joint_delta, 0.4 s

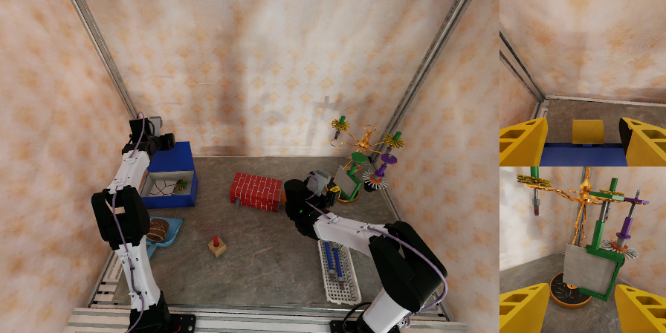R joints 35 98 55 23 82 12, 397 -225 230, 68 -73 -5, -72 -68 14, 57. L joints 17 125 115 -20 7 4, 617 429 246, 87 8 -48, 9 -100 0, 62. Camera -86 24 823, 69 3 -72, 4 -100 -1

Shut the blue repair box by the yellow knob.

R527449483465493523501 L500496492507500500501
